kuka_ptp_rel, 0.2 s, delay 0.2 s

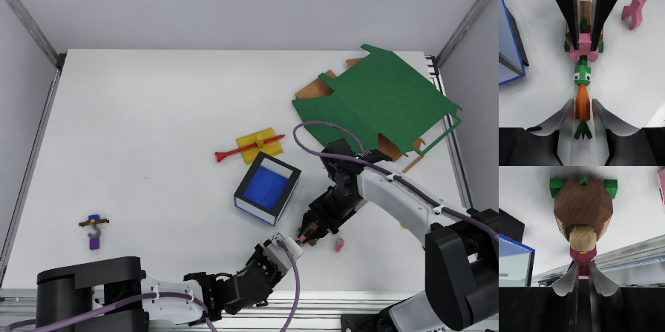R joints 21 97 58 -57 -19 70, 198 -137 62, -21 27 -94, -77 -63 -1, 11. L joints -78 106 34 43 -28 -12, 152 -81 30, 60 -67 -43, -75 -66 -1, 16. Camera 1 -7 860, 42 0 -91, 1 -100 0

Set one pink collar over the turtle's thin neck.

R: PTP_REL {A1 0.09, A2 0.14, A3 -0.52, A4 0.74, A5 -0.01, A6 0.10}
R: GRIP(0.0)
L: GRIP(0.0)
